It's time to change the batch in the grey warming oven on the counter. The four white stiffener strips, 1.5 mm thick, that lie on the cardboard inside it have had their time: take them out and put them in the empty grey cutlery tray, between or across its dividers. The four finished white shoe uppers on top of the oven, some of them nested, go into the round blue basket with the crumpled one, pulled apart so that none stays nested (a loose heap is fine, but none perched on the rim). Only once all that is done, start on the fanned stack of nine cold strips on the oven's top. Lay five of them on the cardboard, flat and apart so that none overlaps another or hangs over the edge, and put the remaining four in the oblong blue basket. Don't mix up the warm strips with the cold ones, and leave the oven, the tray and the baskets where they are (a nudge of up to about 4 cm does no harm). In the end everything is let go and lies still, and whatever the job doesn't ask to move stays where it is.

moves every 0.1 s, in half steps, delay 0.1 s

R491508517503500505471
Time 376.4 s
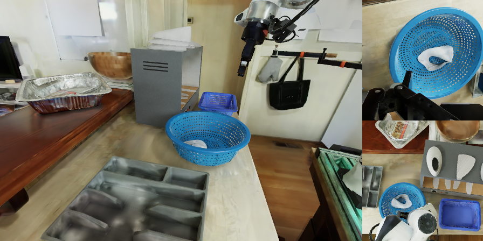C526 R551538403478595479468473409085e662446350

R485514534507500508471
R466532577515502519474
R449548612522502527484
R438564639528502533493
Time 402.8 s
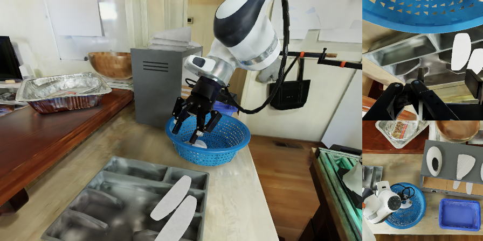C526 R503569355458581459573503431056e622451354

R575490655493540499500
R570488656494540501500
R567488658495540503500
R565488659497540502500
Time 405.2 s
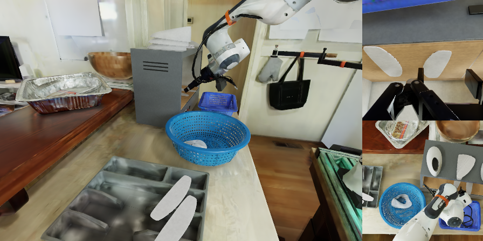C526 R509573481432568529459499409056e604471383

R458528526
R467524519
R476518514
R483512510
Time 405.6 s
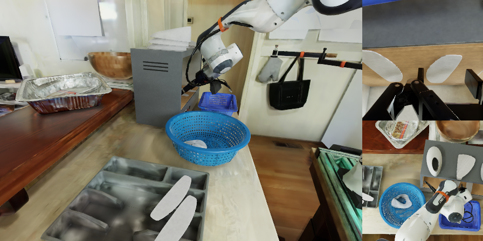C526 R504578485433568530459499409056e599477385

R486504508
R490500506
R489498504
R490498503
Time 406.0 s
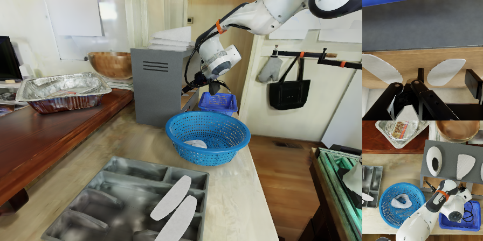C526 R503579485433568530459499409056e598478386

R490498503
R492500502
R496500500
hold
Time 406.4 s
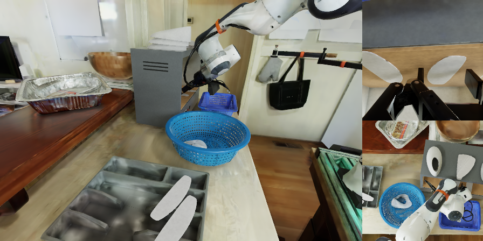C526 R502579486433567531458499409056e598479386

hold
hold
hold
hold
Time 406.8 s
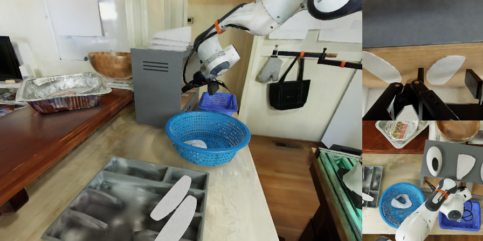C526 R502579486433567531458499409056e598479386

hold
hold
hold
R499502498500500500474
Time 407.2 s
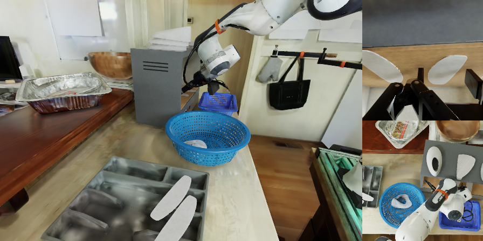C526 R502579486433567531458500409056e598479386

R499504498500500500474
R500504500500500500478
R500504500500500500487
R503504501500500500493
